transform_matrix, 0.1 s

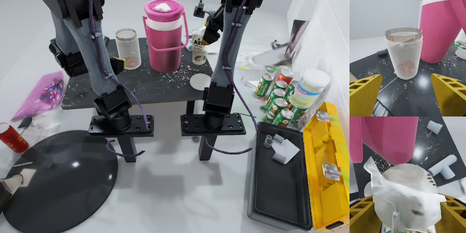R 357 -156 336, 8 53 -85, 98 -21 -3, 72. L 286 205 293, 75 -61 -25, -63 -78 -1, 92. Camera -409 2 749, 64 -4 -76, -4 -100 2
right matrix: 0.190 0.978 0.084 0.357 0.825 -0.205 0.526 -0.156 0.532 -0.030 -0.846 0.336; gripper: 0.072
left matrix: 0.184 -0.630 0.754 0.286 -0.166 -0.776 -0.608 0.205 0.969 -0.014 -0.248 0.293; gripper: 0.092

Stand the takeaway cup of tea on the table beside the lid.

right matrix: 0.174 0.981 0.089 0.353 0.816 -0.194 0.545 -0.148 0.552 -0.022 -0.834 0.345; gripper: 0.067
left matrix: 0.207 -0.624 0.754 0.286 -0.149 -0.782 -0.606 0.207 0.967 0.013 -0.255 0.290; gripper: 0.093
